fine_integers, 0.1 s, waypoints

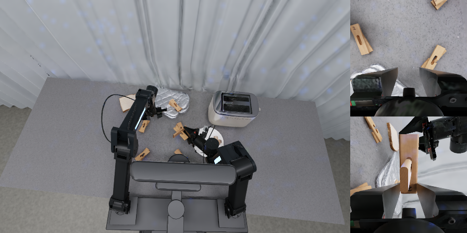R 379 -32 157, 69 70 -18, 28 -2 96, 27. L 453 146 122, -4 -8 -100, -18 98 -7, 41. Camera 73 25 1054, 39 0 -92, 3 -100 1
37916,-3218,15664,10358,19147,17366,2712,45331,14647,12230,2734,-30821,1113,4117

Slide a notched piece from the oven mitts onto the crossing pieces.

38160,-3468,16212,11284,18289,17616,1526,47740,19548,8669,-2435,-31249,128,4122
